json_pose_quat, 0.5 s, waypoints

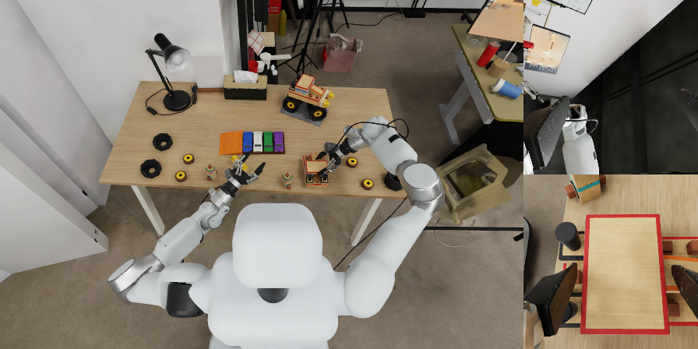R 594 -203 79, -2 60 -80, 100 3 0, 78. L 542 52 213, 66 -65 39, 4 54 84, 85. Camera -171 20 1177, 55 2 -84, 2 -100 -1
{"right": {"position": [0.594, -0.203, 0.079], "rotation": [0.229, -0.660, -0.680, -0.222], "gripper": 0.078}, "left": {"position": [0.542, 0.052, 0.213], "rotation": [0.818, 0.454, 0.318, 0.152], "gripper": 0.085}}

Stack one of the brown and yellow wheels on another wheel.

{"right": {"position": [0.591, -0.234, 0.106], "rotation": [0.228, -0.668, -0.672, -0.224], "gripper": 0.080}, "left": {"position": [0.594, 0.181, 0.200], "rotation": [0.638, 0.652, 0.310, 0.269], "gripper": 0.089}}
